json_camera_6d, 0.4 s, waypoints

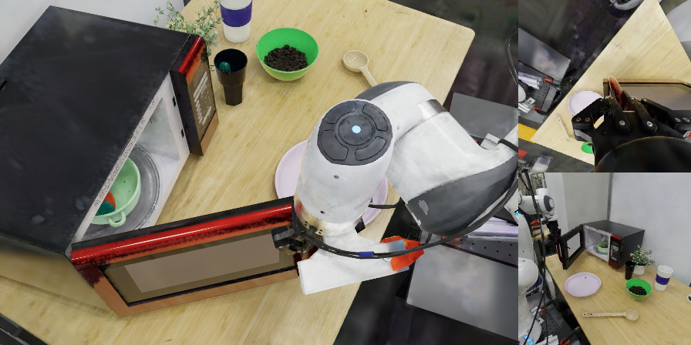R 82 117 787, -3 46 89, -97 19 -13, 23. Camera 972, 0 -54 -84
{"arm": {"position": [0.082, 0.117, 0.787], "rotation": [0.229, 0.868, -0.441, -0.973, 0.189, -0.133], "gripper": 0.023}}

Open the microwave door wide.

{"arm": {"position": [0.079, 0.167, 0.756], "rotation": [0.061, 0.895, -0.441, -0.998, 0.053, -0.030], "gripper": 0.000}}
